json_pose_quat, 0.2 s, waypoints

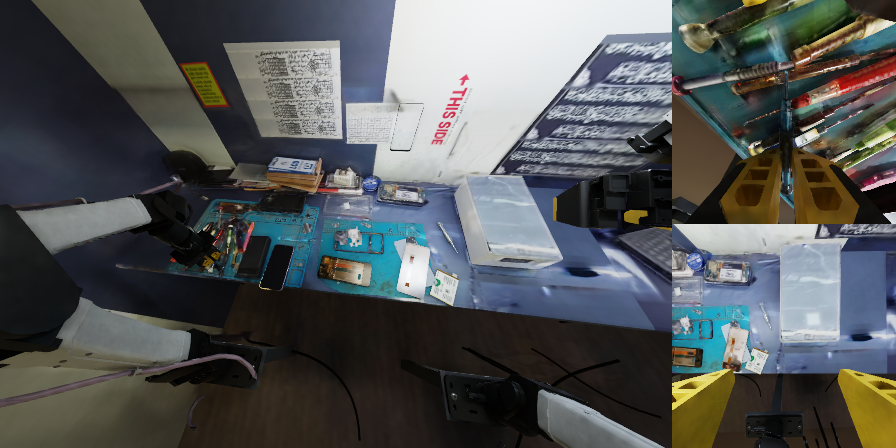R 276 -357 303, 45 0 -89, -2 -100 0, 92. L 250 439 22, -3 -1 -100, 87 -49 -2, 6. Camera 76 5 554, 52 10 -85, 10 -99 -5
{"right": {"position": [0.276, -0.357, 0.303], "rotation": [0.000, -0.973, 0.009, -0.231], "gripper": 0.092}, "left": {"position": [0.250, 0.439, 0.022], "rotation": [0.004, -0.863, -0.505, 0.016], "gripper": 0.006}}

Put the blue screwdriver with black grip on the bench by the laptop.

{"right": {"position": [0.281, -0.341, 0.297], "rotation": [0.052, -0.968, 0.037, -0.241], "gripper": 0.084}, "left": {"position": [0.252, 0.439, 0.045], "rotation": [0.001, -0.863, -0.505, 0.023], "gripper": 0.000}}
